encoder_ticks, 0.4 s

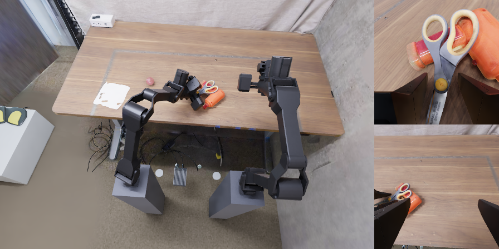R joints 1 70 75 -44 0 1, 353 -246 280, 77 1 -64, 0 -100 -1, 86. L joints -24 120 71 9 20 28, 461 -21 35, 51 -61 -61, -83 -54 -16, 38. Camera -194 10 908, 47 2 -88, 7 -100 2
2058,2842,2896,1544,2051,2059,86,1773,3414,2853,2148,2280,2368,38

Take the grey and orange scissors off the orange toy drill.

2058,2842,2896,1544,2051,2059,86,1772,3413,2851,2150,2279,2367,0
